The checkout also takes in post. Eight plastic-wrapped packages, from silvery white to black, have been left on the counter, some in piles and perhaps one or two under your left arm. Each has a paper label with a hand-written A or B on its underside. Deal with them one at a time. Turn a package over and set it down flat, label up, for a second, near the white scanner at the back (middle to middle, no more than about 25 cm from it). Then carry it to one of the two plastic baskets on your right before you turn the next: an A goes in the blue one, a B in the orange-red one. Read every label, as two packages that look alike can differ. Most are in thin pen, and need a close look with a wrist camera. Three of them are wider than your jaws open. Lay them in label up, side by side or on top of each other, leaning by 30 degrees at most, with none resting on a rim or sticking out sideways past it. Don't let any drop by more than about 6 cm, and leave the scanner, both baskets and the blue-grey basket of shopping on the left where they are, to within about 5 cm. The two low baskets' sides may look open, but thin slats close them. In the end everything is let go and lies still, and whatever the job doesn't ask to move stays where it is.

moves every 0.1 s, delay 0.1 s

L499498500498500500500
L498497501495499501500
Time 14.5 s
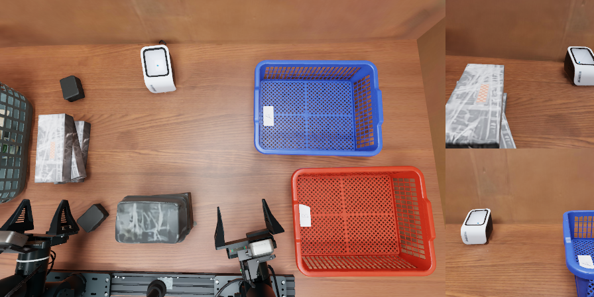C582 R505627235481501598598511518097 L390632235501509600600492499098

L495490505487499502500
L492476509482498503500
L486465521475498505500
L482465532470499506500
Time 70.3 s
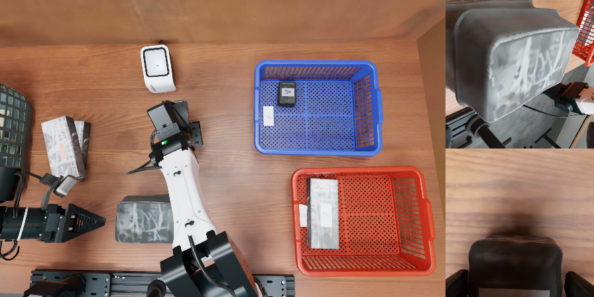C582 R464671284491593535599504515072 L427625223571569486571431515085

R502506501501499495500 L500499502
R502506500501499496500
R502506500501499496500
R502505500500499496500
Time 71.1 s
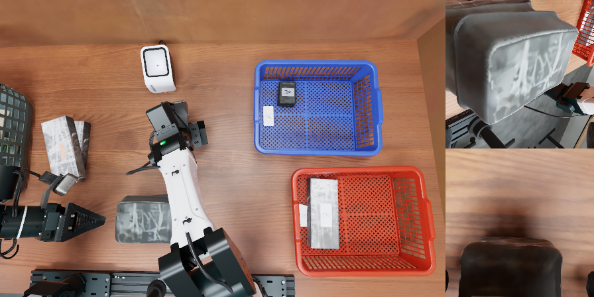C582 R465673284494593536599500516085 L426625224570570487571431514085

R498498503
R498497504
R497496506
R496493508
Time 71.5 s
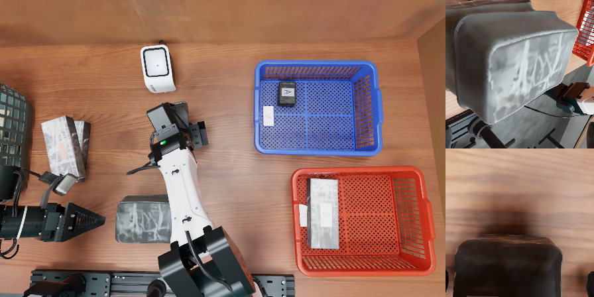C582 R465674284495594534599499516085 L427625224570570487571431514085

R495491509
R496491508
R496492507
R496493507
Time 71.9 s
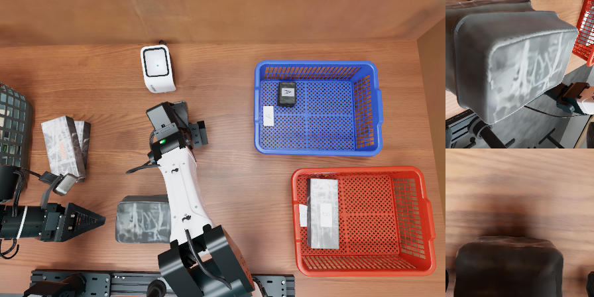C582 R465674284495594534599499516085 L427625224570570487571431514085

R496492507
R497494505
R499496503
R499498501
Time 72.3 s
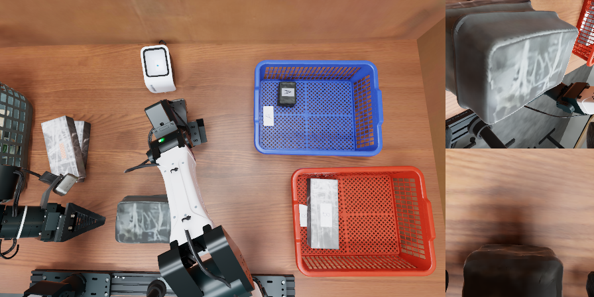C582 R464672286495593536599500516085 L427625224570570487571431514085

R499498501
hold
hold
hold
R500500500499500500460
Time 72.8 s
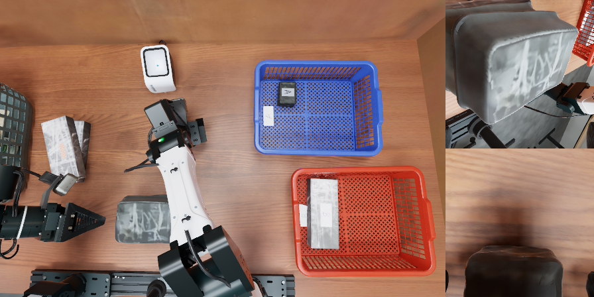C582 R464672286494593536599500516085 L427625224570570487571431514085

R500500500500500500460
R500500501500500501460
R500501500500500501460
R500501500500500501460
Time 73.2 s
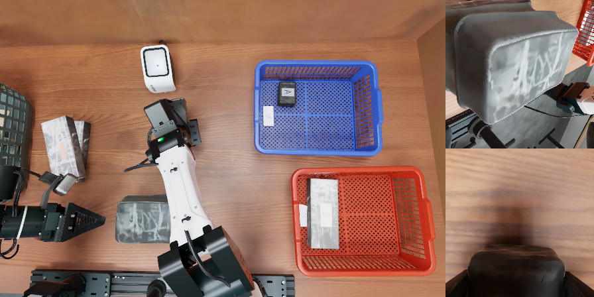C582 R464672286495593536599500516053 L427625224570570487571431514085

R500501500500500500460
R501496499
R501490499
R502476500
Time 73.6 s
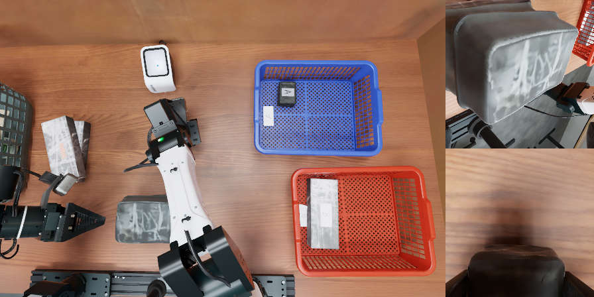C582 R464672286495593535599499516053 L427625224570570487571431514086

R502462502
R507447507503501502490
R513435509505501503490
R528421512507502504490
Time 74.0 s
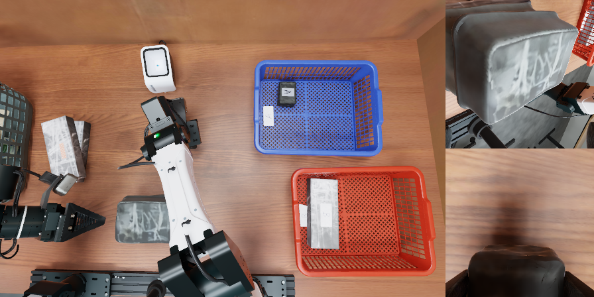C582 R466667283498596529599497516053 L427625224570570487571431514086

R540410516508503504490
R553409517509504504490
R560415516509504504490
R569429513507503503490
